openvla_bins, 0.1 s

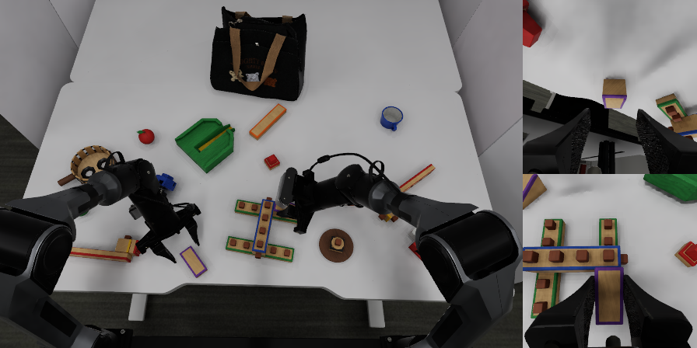R 53 76 840, -57 26 78, 20 -88 43, 31. L -172 165 795, 30 74 60, 79 -55 28, 54. Camera 848, 0 -45 -90

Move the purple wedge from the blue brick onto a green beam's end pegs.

128 129 130 127 127 127 0 128 128 128 128 128 128 139
